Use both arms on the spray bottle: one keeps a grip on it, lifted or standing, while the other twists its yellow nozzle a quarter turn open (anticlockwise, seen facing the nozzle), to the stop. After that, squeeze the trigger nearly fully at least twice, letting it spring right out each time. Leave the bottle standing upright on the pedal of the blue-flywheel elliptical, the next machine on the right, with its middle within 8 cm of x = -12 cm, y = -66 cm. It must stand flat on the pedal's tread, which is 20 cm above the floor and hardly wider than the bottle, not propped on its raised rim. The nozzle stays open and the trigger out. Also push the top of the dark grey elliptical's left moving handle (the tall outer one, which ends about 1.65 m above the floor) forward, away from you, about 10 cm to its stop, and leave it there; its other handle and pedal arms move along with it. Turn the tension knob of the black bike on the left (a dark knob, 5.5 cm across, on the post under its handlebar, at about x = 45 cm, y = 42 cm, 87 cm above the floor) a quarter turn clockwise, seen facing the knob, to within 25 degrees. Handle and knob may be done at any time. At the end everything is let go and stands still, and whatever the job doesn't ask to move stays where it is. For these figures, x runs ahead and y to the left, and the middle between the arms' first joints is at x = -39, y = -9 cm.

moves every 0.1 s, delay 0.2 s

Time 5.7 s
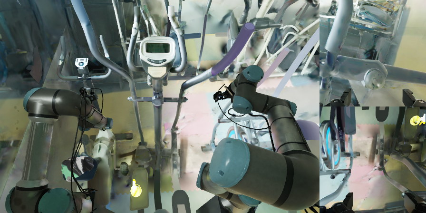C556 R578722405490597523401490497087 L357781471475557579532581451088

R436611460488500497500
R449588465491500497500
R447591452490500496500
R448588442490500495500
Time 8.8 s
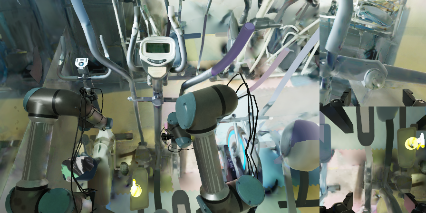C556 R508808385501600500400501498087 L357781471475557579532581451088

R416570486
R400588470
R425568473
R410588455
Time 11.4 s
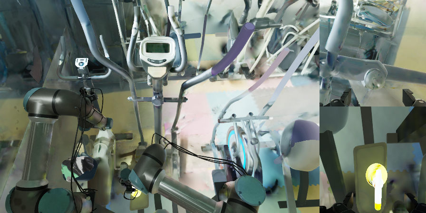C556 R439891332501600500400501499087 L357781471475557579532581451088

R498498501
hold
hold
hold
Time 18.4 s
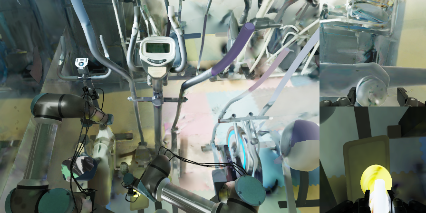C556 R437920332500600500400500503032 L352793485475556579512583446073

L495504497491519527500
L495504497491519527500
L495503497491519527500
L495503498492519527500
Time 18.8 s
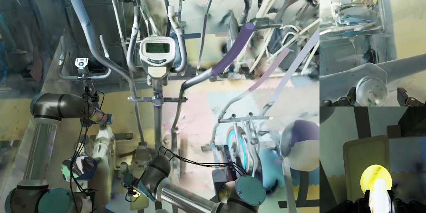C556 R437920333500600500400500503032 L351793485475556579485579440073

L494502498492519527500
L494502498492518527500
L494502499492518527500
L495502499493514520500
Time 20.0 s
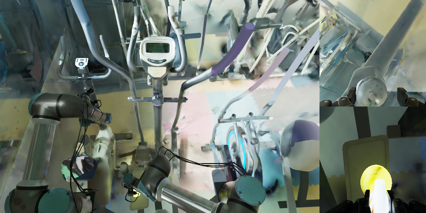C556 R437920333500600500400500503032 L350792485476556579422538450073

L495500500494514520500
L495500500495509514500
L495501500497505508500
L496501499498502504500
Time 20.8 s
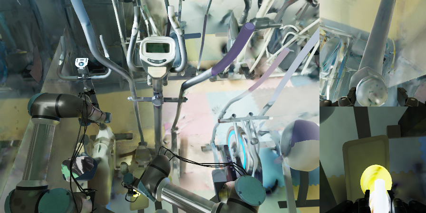C556 R437920333500600500400500503032 L350792485476557579409515462073

R500490500 L501496493
R500479500 L507490488
R502460502500498500490 L513480475501501501500
R503444504500496500490 L518471466503503501500
R511430509500491500490 L523462455505506502494
R517420513500486500490 L523456445506508503494
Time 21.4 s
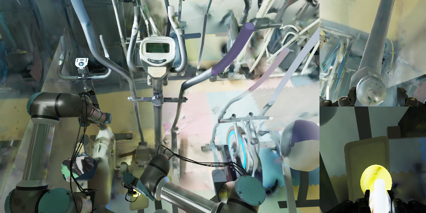C556 R438914332501600500400501502032 L351789482476557579409514462073

R525414518500481500490 L523452443507509503491
R521433515500484500490 L518462455506507503490
R525432517500481501490 L518460457506508503494
R530432520500478501490 L519459461506508503494
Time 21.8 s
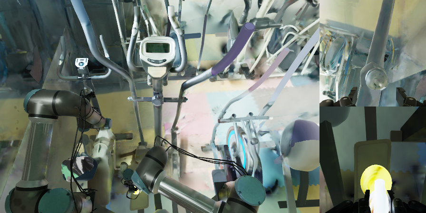C556 R442896336501600500401501490032 L357779469480552583406514468067

R535427524500474501490 L521455461506508503495
R539424527500470501490 L523452464506508503495
R531441521501476500490 L518463473505506502495
R532441522501475500490 L519463476505506502500
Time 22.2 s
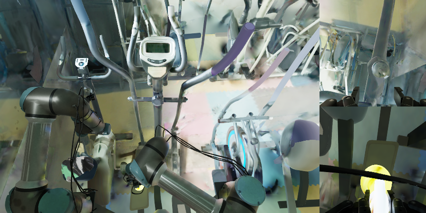C556 R448882340501600499403500474032 L361770461483548586404513474063

R534441523501474500490 L519463478505506502495
R538436526500471500490 L522459478505507502500
R541431528500469500490 L523456477505507502495
R543429529500467500490 L524454476505507502495
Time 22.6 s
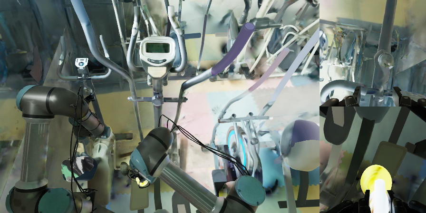C556 R456867345501600500411501454032 L366761455487544589403512480058

R544428529500467501490 L525453476505507502494
R545427529500466501490 L525452475505507502500
R545427529500466501490 L525452475506507502495
R545427529500466500490 L525452475506508503500
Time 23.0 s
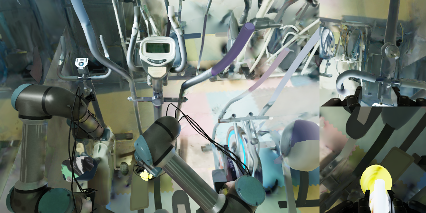C556 R467848353501600500429500429032 L373749449492540591401511487053

R545427529500466500490 L525452476506508503494
R546427529500466500490 L525453476506508503500
R546427529500466500490 L525453476505507503494
R546427529500466500490 L525453475505507502495
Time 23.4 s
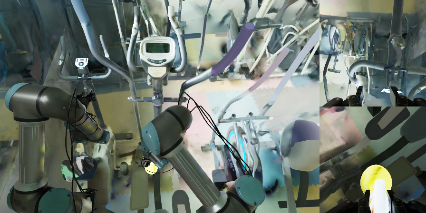C556 R478831361500600500452500412032 L379737443497535594401509493050

R546428529500466500490 L525453475505507502494
R546428529500466500490 L525452475506507502500
R546428529500466500490 L524452475506508502494
R546428529500466500490 L525452475506508503495
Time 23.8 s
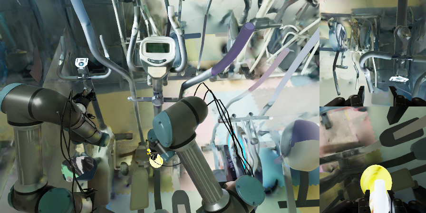C556 R487816367500600500476500403032 L384727438501532595400507499045

R546427529500466500490 L525453475506508503494
R546427529500466500490 L525453475505507503495
R546427529500466501490 L525453475505507503494
R546427529500466501490 L525453475505507502500
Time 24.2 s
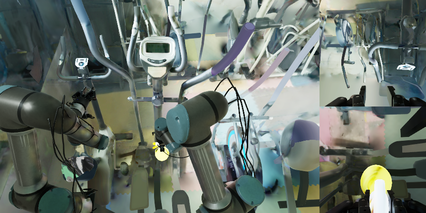C556 R499796375500600500508500400032 L391714431507526596400504506039

R543433526500469501490 L522457477505507502495
R539438524501471500490 L521460479505506502500
R533448520501476500490 L517467482504505502500
R528457517501480500490 L515472485503505502500
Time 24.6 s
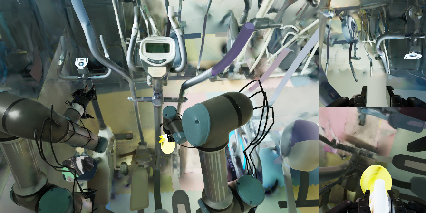C556 R508781382500600500531500405032 L396704426512523597401502511035

R520470511500486500490 L510481490502503501500
R512481507500491500490 L506488494
R507489505500495500490 L504494497
R503494503 L502497498
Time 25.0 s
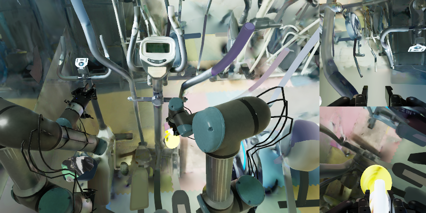C556 R516770386500600500549500413032 L400697423515520597401500516034

R501497502
R500498502
R500498502
hold
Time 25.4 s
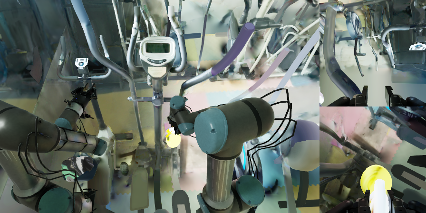C556 R516769386500600500551500414032 L400696422516520597401500516034

hold
hold
hold
hold
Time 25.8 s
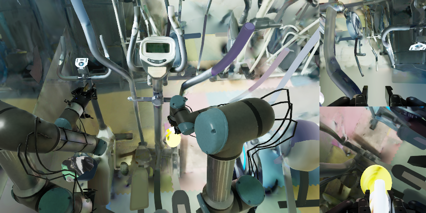C556 R516768387500600500551500414032 L400696422516520597401500516034

hold
L506503502500501500500
L522508505501504500500
L547517508502509499500
L577528509503515499500
L606542505505521498500
L631556496506527497500
L608547494505522497500
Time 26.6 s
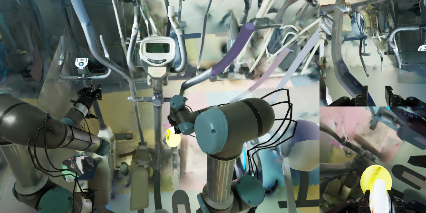C556 R516768387500600500550500414032 L413701424524518595403501524034

L620558481505525497500
L628568465505528497500
L603557468504523497500
L612568451505526497500
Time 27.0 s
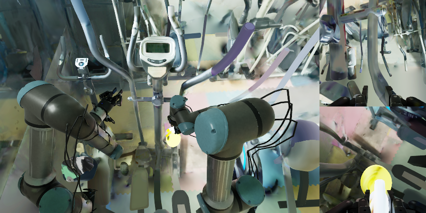C556 R516768387500600500550500414032 L439712424542514590409501542034

L581551460504519497500
L589563443504523497500
L591572427505526496500
L572560437504521497500
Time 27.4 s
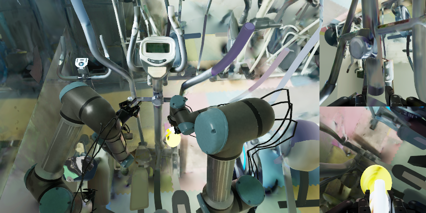C556 R516768387500600500550500414032 L465727415559510580419501559034

L571566425504523496500
L562567418504523496500
L555567414504523496500
L544561419504521496500
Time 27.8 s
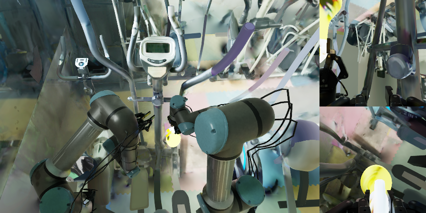C556 R516768387500600500550500414032 L484743400574505568432501574034

L530547435503516497500
L518531456502511498500
L510518474501506499500
L505509486500503500500
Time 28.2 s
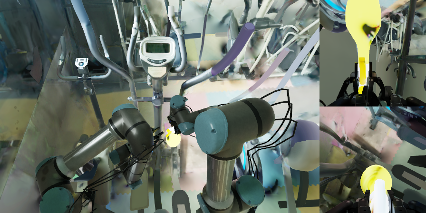C556 R516768387500600500551500414032 L497759380585500553447500585034

L503504493
L501502497
hold
hold
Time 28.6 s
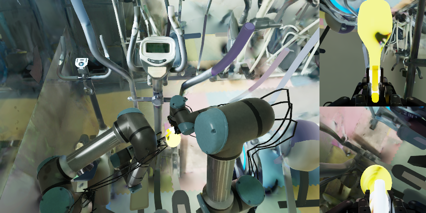C556 R516768387500600500551500414032 L498761376586500551449500586034

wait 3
L506494504
L512489507
L516484510
L519481511
L518482511
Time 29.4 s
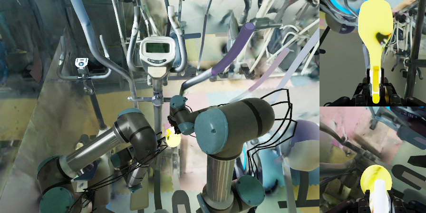C556 R516768387500600500551500414032 L500760377586501551449500586034

L516483510
L513486508
L510489506
L507492504
